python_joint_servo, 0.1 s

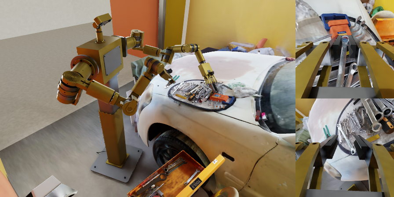R joints -29 89 63 -84 47 87 22, 460 122 141, 25 73 -63, 69 -59 -42, 37. L joints 8 75 -37 -43 -64 58 2, 782 169 83, 55 -53 -65, -63 -77 9, 15. Camera 695 -1069 787, -28 78 -56, 94 34 0
right.servo_j([-0.498, 1.548, 1.092, -1.463, 0.829, 1.525, 0.389])
right.gripper.move(0.037)
left.servo_j([0.132, 1.307, -0.638, -0.758, -1.117, 1.021, 0.027])
left.gripper.move(0.015)

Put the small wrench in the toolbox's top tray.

right.servo_j([-0.553, 1.466, 1.225, -1.543, 0.926, 1.593, 0.555])
right.gripper.move(0.039)
left.gripper.move(0.000)
